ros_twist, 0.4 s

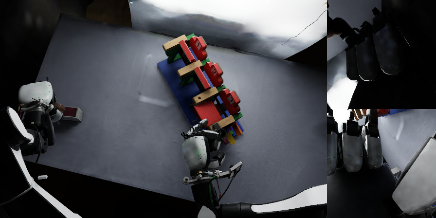R 325 -74 148, 45 -13 -88, -71 -66 -27, 89, tips 39 130 73, 44 12 81, 26 78 11, 41 75 -2, 54 74 -18. L 306 451 108, 29 -41 -86, 81 59 -1, 28, tips 39 -98 75, 40 -43 78, 23 -72 15, 36 -75 1, 52 -72 -12. Camera 174 47 985, 24 6 -97, 25 -97 0

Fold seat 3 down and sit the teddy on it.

right_twist: {linear: {x: -0.005, y: -0.004, z: -0.021}, angular: {x: -0.26, y: -0.25, z: 0.15}}
right_gripper: {position: 0.094}
right_thumb: {thumb_x: 0.000, thumb_y: 0.000, thumb_z: 0.000}
right_index: {index_x: 0.000, index_y: 0.000, index_z: 0.000}
right_middle: {middle_x: 0.000, middle_y: 0.000, middle_z: 0.000}
right_ring: {ring_x: 0.000, ring_y: 0.000, ring_z: 0.000}
right_little: {little_x: 0.000, little_y: 0.000, little_z: 0.000}
left_twist: {linear: {x: 0.000, y: 0.000, z: 0.000}, angular: {x: 0.00, y: 0.00, z: 0.00}}
left_gripper: {position: 0.000}
left_thumb: {thumb_x: 0.000, thumb_y: 0.000, thumb_z: 0.000}
left_index: {index_x: 0.000, index_y: 0.000, index_z: 0.000}
left_middle: {middle_x: 0.000, middle_y: 0.000, middle_z: 0.000}
left_ring: {ring_x: 0.000, ring_y: 0.000, ring_z: 0.000}
left_little: {little_x: 0.000, little_y: 0.000, little_z: 0.000}
